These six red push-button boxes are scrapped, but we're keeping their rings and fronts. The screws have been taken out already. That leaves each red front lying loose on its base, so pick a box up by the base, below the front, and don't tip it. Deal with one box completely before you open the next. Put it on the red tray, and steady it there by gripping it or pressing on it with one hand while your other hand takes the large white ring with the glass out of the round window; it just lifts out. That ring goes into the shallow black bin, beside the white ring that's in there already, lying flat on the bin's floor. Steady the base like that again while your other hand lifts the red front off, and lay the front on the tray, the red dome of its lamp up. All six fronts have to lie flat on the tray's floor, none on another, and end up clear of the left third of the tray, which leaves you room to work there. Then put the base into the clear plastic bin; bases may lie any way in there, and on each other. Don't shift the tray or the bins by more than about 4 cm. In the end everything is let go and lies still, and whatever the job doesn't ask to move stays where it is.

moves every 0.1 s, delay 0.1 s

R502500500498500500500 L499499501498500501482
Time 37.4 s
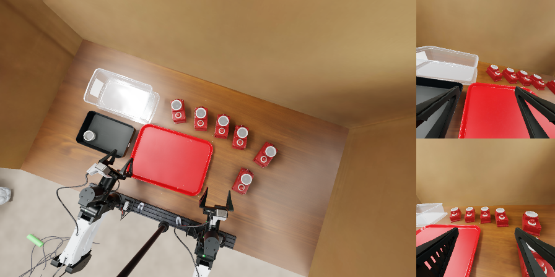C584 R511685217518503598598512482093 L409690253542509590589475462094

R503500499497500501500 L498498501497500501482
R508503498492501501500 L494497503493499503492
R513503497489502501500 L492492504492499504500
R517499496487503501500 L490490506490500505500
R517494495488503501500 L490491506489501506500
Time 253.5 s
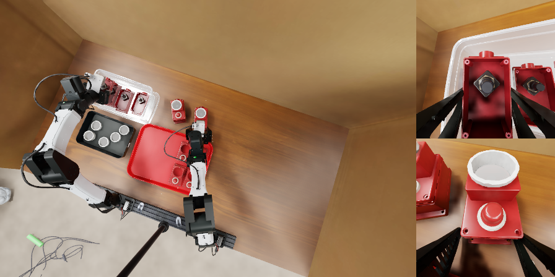C584 R488730291503569572600501495084 L367711336496579562592527471067

R503498502 L504498502502504500490
R503498502 L504498502502504500490
R503498502 L504498502501504500490
R503498502 L504497502501504500490
R502499502 L504497502502504500490
R501499502 L504497502502504500490
R500498502 L504497502502504500490
R500497502 L504497502502504500490
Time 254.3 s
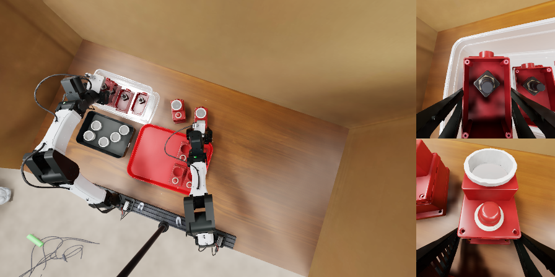C584 R489730291504569572600501494084 L367711335496579562592527471067

R500497502 L504497502502504500490
R500497502 L504497502502504500490
R500497502 L504497502502504500490
R500497502 L504497501501504499490
R500497502 L504497501501503499490
R500497502 L504496501
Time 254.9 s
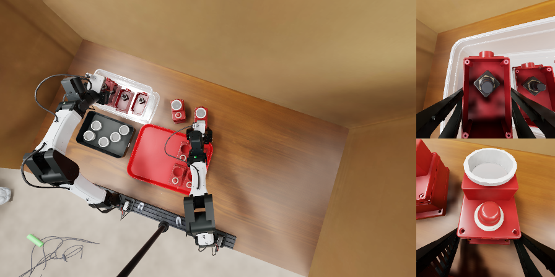C584 R489730291504569572600500494084 L367711336497578562591528470067

R499497502 L503497501
R499497502 L503497501
R499497502 L503497501
R499497502 L503497501
R499497502 L503497501
R499497502 L503497501
R500497502 L502497501
R499498501 L501497501
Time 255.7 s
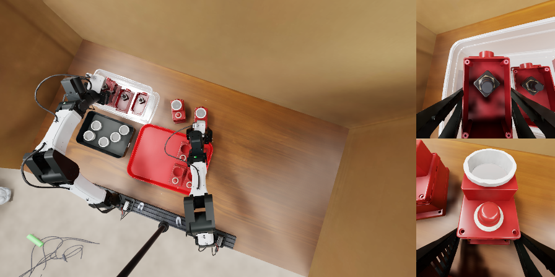C584 R489730291504569572600500494084 L368711336498578562591527468067

L500497501
L500497501
L500497501
R500499500501500500484 L500497501500500500514
R500499500501500500484 L499497501501500500512
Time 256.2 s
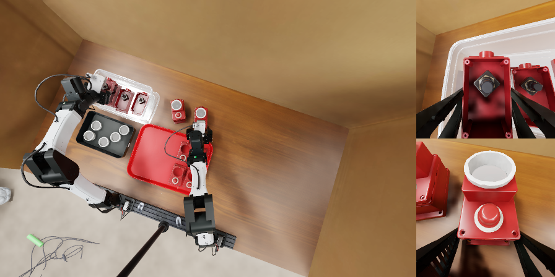C584 R489730292504569573600501494080 L368711336499578562591527468067

R500500499500500500492 L499497501501500500510
R499501498 L499498500
R499501498
R500501498
R500501498
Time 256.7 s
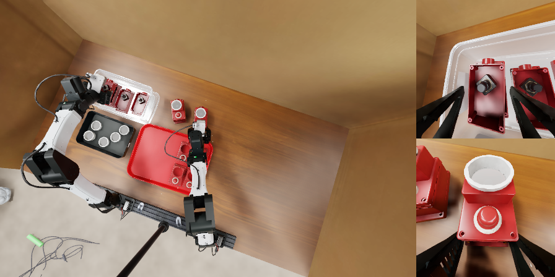C584 R489729292504568573600501494068 L368711336499578563591527468078

R499501498
R499501498500500500460 L499484502502499500500
R499501498500500500460 L499469504505499501500
R499502498499500500460 L499466505505500501500
R499487502502500500460 L499459507506500501500
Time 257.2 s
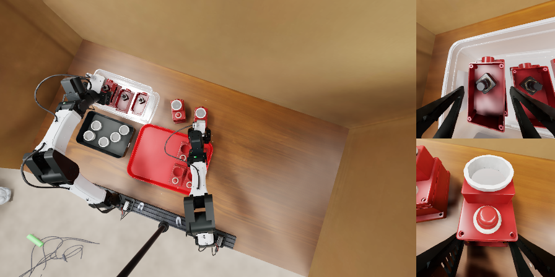C584 R489729292504568573600501494067 L368711336499578562591527468078

R499472507504500500460 L499455507507500501500
R498460510506500501490 L499455506507499501500
R498441508507500501490 L500451504506499501500
R498423507508500501490 L501447502505500501500
R498427510510500501490 L501453504506500501500
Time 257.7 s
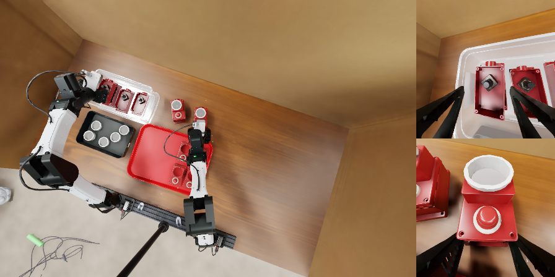C584 R489727291504571571600500494067 L368704335499578562591527468078

R497425511511500501490 L506460499506499501500
R495433504507500501490 L511471491502498501500
R494436499505500501490 L515477485500496501500
R484440492506500501490 L520479480498494500500
R474446485506500501490 L523481474496493499500
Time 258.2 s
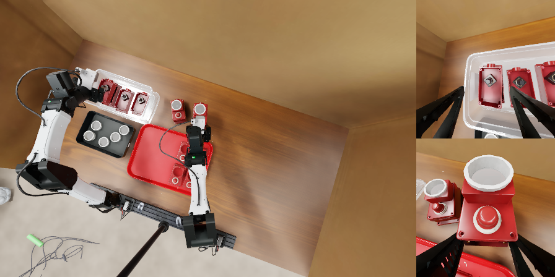C584 R489709291504570571600500494067 L370695333499578563591527468078

R471458483505500501490 L518484478497492499500
R466470481505499502490 L515485479498491499500
R466480478505500502490 L515488478497491499500
R464487473503501502490 L517490475496491499500
R462491472503501502490 L518489476496491498500
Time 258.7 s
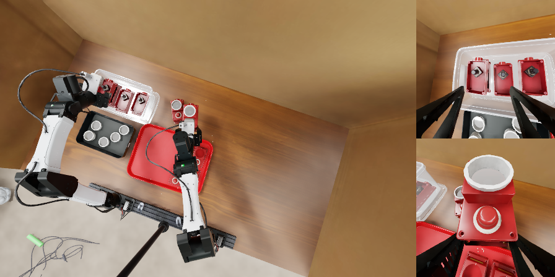C584 R477700286502568574600500497067 L379692324498582557593522471078

R463491472503501502490 L517488476496491498500
R465490472503502502490 L516488476497491499500
R465490472503502502490 L517489476497490499500
R466491471502502502490 L517489476497490499500
R467493469 L517489476497490499500
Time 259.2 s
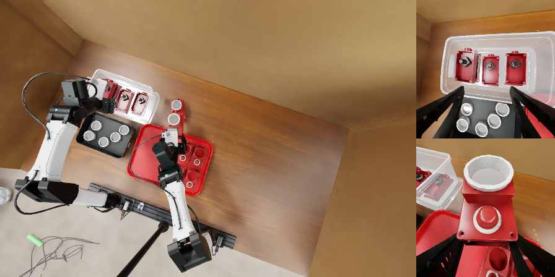C584 R460701276500568574600500500067 L387690315498587550595517475078

R481493477501503501490 L509491483498492500500
R480493479502503501490 L509491483498492500500
R476493480502503501490 L511491481498492500500
R468495478502502501490 L515490478497492499500
R474495483 L511489483499493499500
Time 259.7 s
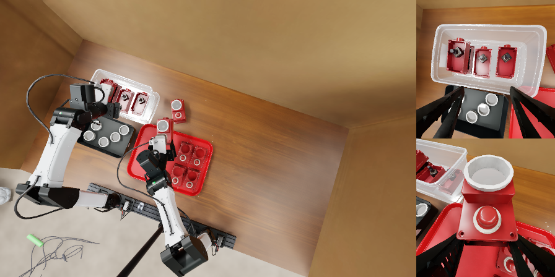C584 R447702269499568573600500501067 L393690308497590544597513480078

R475495483502503502490 L510490483499492500500
R474496482502503501490 L512491481498492500500
R467496479502503501490 L516491477497492500500
R474495485502502501490 L511490484499493500500
R475498487502503502490 L510486485501492499500
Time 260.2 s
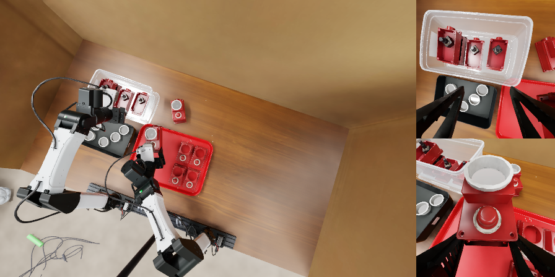C584 R434703260497569573600500504067 L400689301497592538598510484078

R474501486503503502490 L512482484501492499500
R470505483503503501490 L516479482501492498500
R474516484 L517480483501492498500
R483524489502503501490 L516480484501491498500
R492532492501504500490 L516481484501491498500
